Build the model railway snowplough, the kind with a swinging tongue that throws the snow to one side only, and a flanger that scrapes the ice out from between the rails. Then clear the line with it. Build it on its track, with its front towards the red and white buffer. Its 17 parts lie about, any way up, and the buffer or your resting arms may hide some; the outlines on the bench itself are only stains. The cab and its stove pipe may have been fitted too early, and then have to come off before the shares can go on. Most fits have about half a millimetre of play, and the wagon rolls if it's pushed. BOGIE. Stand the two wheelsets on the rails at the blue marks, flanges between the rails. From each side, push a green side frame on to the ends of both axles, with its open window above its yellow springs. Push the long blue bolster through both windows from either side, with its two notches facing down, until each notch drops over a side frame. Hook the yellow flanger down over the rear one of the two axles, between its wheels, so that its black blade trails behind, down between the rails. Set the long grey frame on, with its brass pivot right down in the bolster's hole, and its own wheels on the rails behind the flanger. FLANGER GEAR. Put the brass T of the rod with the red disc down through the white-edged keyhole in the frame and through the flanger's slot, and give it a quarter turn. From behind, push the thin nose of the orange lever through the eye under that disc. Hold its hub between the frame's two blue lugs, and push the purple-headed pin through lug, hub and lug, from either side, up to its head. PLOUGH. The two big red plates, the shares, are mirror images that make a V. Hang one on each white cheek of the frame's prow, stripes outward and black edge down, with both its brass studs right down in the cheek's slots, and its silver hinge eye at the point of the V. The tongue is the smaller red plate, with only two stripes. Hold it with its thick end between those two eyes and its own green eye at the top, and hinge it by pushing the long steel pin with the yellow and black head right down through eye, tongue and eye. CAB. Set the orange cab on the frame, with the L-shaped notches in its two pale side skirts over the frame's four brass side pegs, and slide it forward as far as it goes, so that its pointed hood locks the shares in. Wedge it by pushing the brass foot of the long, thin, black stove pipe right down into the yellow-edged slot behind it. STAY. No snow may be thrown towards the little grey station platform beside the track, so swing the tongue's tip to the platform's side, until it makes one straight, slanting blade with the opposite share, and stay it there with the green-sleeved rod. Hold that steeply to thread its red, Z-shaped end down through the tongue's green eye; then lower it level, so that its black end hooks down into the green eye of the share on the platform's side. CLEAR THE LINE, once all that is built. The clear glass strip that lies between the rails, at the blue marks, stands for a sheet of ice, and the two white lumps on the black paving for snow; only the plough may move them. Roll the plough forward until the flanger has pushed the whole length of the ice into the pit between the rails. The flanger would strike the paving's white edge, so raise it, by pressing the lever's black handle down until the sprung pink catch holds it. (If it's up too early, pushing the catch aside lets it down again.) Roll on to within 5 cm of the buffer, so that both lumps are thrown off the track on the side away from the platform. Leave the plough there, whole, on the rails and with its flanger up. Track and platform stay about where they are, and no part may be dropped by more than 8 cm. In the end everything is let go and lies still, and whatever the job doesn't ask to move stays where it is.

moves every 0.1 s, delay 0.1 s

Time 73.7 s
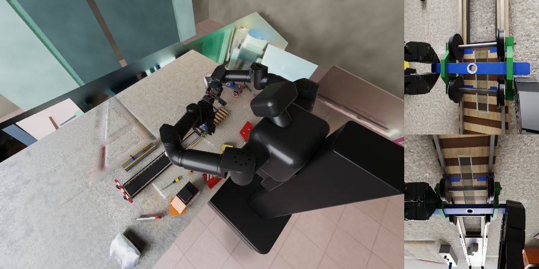C559 R489735427450570450450429450000e586660444 L514736395519596481571499570017e468656327

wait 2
L500500500
L500501501
L500502501
L501503500500499500490
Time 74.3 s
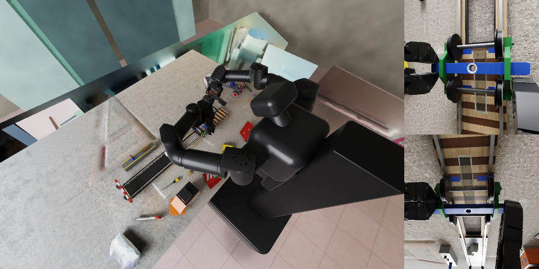C559 R489735427450570450450429450000e586660444 L514736396519596481571499570017e468657328

L501503500
L502503499
L501502499
L501502499
L501502499
L501502499
L501502499
hold
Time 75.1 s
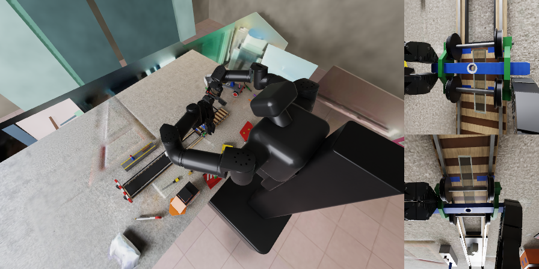C559 R489735427450571450450429450000e586660444 L514736396519596482571499571017e468657328

hold
R497499502 L500500500500500500516
R495499505 L500499500500500500516
R500492508 L499494501500500500513
